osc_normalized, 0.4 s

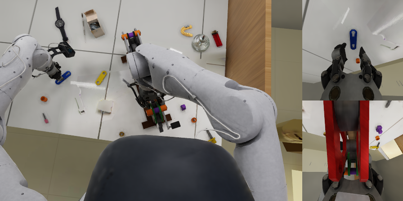R 351 24 161, -30 -13 -95, 41 -91 0, 35. L 456 454 52, 0 1 -100, -66 -75 -1, 38. Camera 177 14 1030, 21 2 -98, 11 -99 0

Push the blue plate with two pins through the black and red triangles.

[0.015, 0.005, 0.045, 0.001, 0.001, 0.002, 0.27, 0.000, 0.000, 0.000, 0.000, 0.000, 0.000, 0.36]
